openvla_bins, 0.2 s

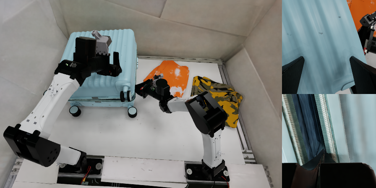R -47 -42 866, -77 -44 47, 9 65 76, 0. L -134 -120 716, 40 -30 87, 91 22 -34, 77. Camera 840, 2 -54 -84

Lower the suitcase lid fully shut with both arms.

133 133 127 128 128 129 0 131 129 130 127 125 131 208
